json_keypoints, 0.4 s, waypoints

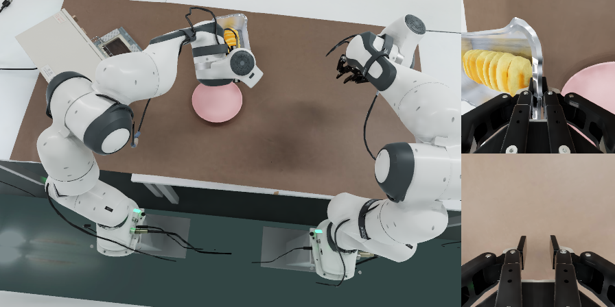R 546 -368 140, 10 24 -97, -38 -89 -26, 30. L 574 38 116, 54 11 -83, -82 -15 -55, 11. Camera -145 -10 1166, 32 2 -95, 10 -99 1
{"right": {"points": [534.0, -396.9, 255.9, 556.1, -346.0, 146.5, 536.7, -390.8, 133.4]}, "left": {"points": [508.7, 25.4, 215.7, 561.1, 35.9, 107.2, 586.5, 40.7, 124.3]}}

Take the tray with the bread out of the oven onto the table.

{"right": {"points": [534.0, -397.0, 255.8, 555.9, -346.3, 146.4, 536.8, -390.5, 133.5]}, "left": {"points": [468.8, -21.6, 195.3, 520.2, -38.1, 87.1, 544.5, -46.1, 104.2]}}
